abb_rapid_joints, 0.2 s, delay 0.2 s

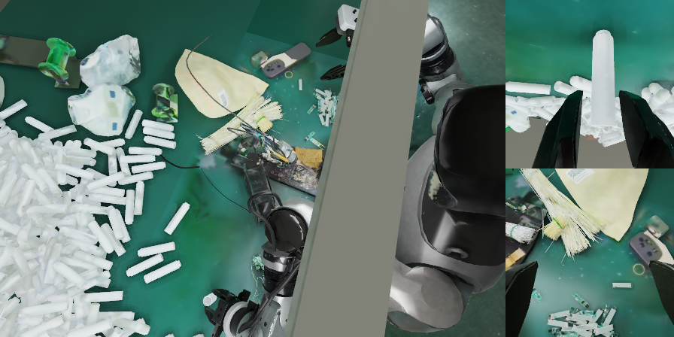R joints -8 -47 -47 -39 7 80 76, 239 -277 177, 72 31 -62, 38 -92 -2, 82. L joints -104 2 136 -28 -56 28 79, 279 269 65, 64 0 -77, -1 100 -1, 28. Camera 224 182 705, 12 -30 -95, -93 -37 0
T_ROB_R: MoveAbsJ [-7.8,-47.1,-47.2,-38.6,6.7,80.2,76.1], vmax, fine, tool0;
T_ROB_R: g_MoveTo 81.8;
T_ROB_L: MoveAbsJ [-103.7,2.1,136.2,-27.7,-55.7,27.9,78.9], vmax, fine, tool0;
T_ROB_L: g_MoveTo 27.9;

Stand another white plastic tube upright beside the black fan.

T_ROB_L: MoveAbsJ [-106.9,-6.3,123.0,-37.8,-46.9,36.7,82.2], vmax, fine, tool0;
T_ROB_L: g_MoveTo 28.3;
